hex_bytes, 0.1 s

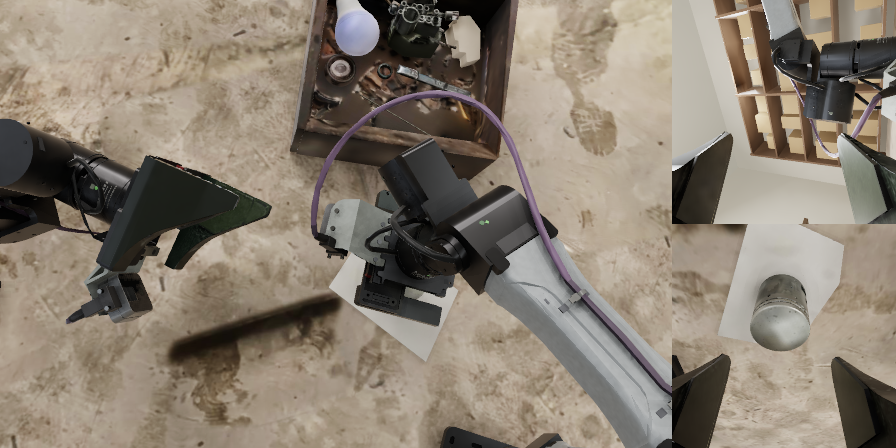R 228 755 120, -14 99 2, 22 1 98, 83. L 8 566 143, 86 -27 -43, 37 91 17, 86. Camera 866, 17 96 23, 99 -17 0

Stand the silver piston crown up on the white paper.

81380E7F37F58057FD0AE800800800800800800038
